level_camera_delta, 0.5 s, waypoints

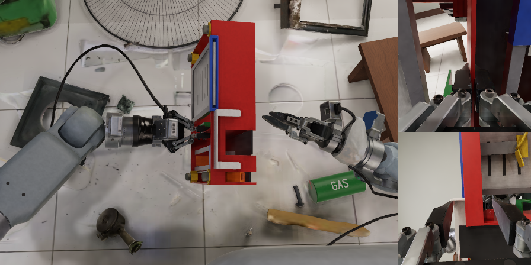R 149 836 294, -93 -22 29, -17 97 19, 46. L 43 902 277, 98 18 3, -1 19 -98, 3. Camera 1183, 0 96 30, 100 0 0

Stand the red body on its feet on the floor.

R432487523500502502501 L501498500500500499497
